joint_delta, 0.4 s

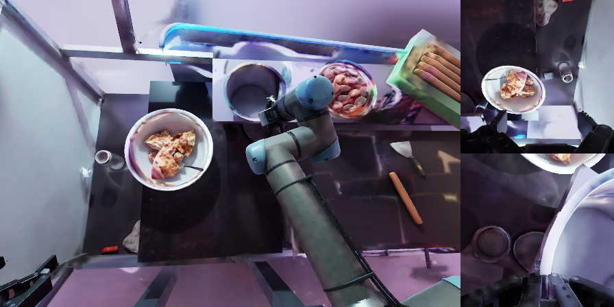R joints -71 -125 -75 -57 91 85, 768 -188 280, 21 9 -97, 88 41 23, 5. L joints -45 -53 -112 -86 69 44, 373 359 543, 47 -3 -88, 3 100 -1, 88. Camera 473 18 993, 22 -8 -97, -2 -100 8

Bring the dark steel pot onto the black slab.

R502525463509508464495
